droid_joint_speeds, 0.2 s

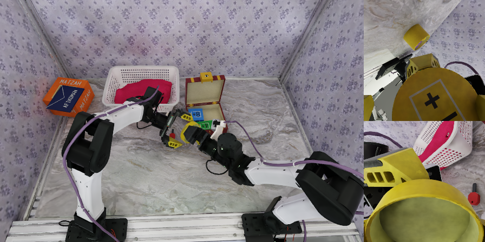R joints 44 82 25 44 3 61, 297 -31 165, 74 64 -22, 17 -49 -85, 84. L joints -26 115 80 -35 68 -66, 310 -10 152, -27 -90 -35, 59 -44 67, 93. Camera -122 35 848, 57 -4 -82, -4 -100 2

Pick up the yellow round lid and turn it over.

[-0.01, 0.00, 0.00, 0.01, 0.00, -0.04, 0.21, 0.05, -0.07, 0.08, -0.35, 0.00, 0.23, 0.00]
